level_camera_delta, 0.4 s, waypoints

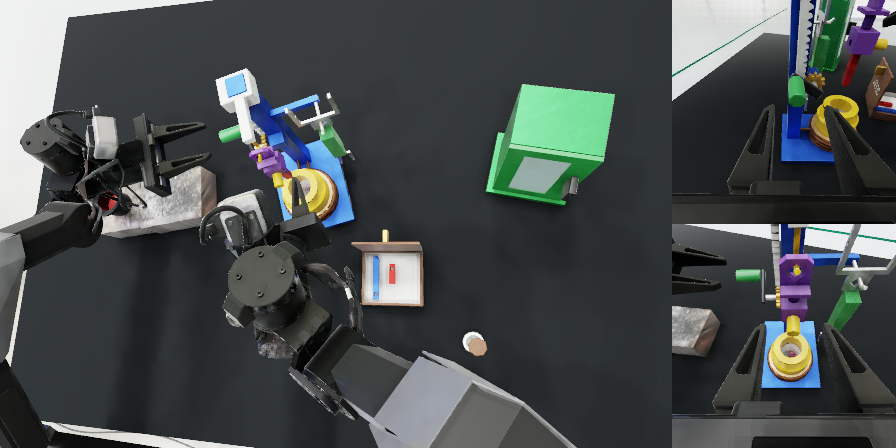R -194 495 137, -22 37 90, 97 0 24, 45. L -324 537 227, 97 8 25, 25 1 -97, 39. Camera 703, -23 96 18, 97 23 0

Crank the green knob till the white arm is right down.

R500500500500500500502 L539505510499500500501
